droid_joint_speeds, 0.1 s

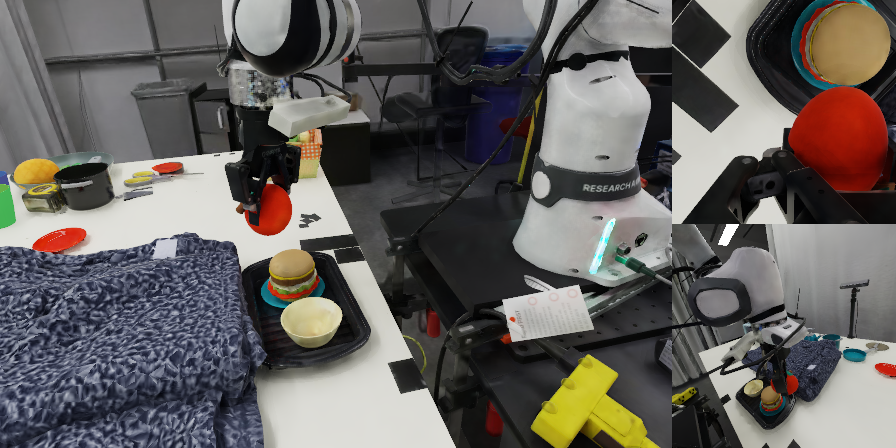R joints 4 7 -23 -151 19 160 8, 408 -157 118, 6 4 -100, 71 70 7, 58. Camera 416 467 416, -16 -87 -46, -98 20 -5

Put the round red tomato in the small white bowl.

[0.13, -0.10, 0.02, -0.13, -0.28, 0.02, 0.28, 0.79]
